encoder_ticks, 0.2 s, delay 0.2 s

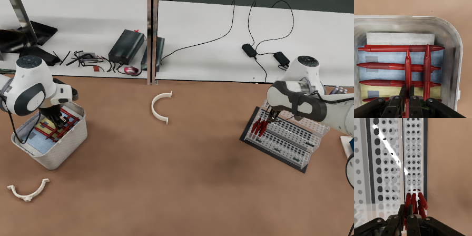R joints -3 24 4 -106 -2 129 124, 640 -514 162, -1 -1 -100, -85 52 0, 8. L joints 1 23 -19 -111 11 131 9, 599 366 144, 0 1 -100, -53 -85 -1, 9. Camera -10 -6 1097, 57 -9 -82, -3 -100 9
2015,2317,2090,842,2024,3520,3457,8,2059,2306,1833,784,2177,3539,2153,9

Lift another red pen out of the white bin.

2015,2317,2090,842,2024,3520,3457,44,2063,2280,1826,795,2162,3505,2163,0
